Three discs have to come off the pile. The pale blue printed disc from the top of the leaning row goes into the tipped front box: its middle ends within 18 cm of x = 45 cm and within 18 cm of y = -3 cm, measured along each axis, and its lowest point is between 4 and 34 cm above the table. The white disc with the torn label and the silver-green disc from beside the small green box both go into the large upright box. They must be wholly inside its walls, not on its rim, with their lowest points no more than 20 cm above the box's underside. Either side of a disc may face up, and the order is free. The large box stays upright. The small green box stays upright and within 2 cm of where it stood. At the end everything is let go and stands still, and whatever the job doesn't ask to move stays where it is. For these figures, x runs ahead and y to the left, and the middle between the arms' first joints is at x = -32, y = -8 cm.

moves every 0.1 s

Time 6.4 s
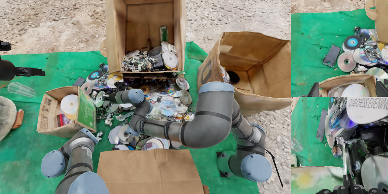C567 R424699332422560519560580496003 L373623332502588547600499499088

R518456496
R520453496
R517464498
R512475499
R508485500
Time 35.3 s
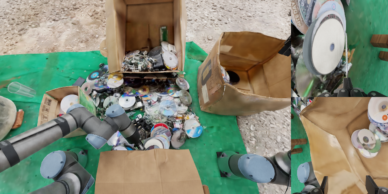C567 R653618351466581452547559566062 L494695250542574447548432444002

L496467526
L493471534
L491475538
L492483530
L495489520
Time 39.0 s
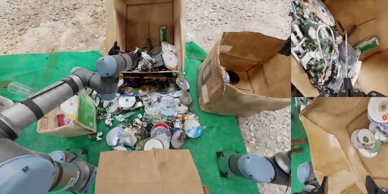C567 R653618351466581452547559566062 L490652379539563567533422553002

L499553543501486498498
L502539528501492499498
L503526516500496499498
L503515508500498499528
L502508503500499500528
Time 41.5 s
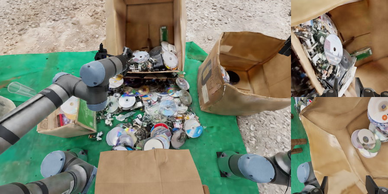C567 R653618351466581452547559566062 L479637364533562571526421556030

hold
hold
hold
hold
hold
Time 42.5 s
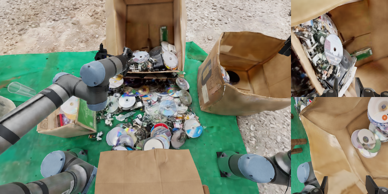C567 R653618351466581452547559566062 L479638365533562571526421556030

done
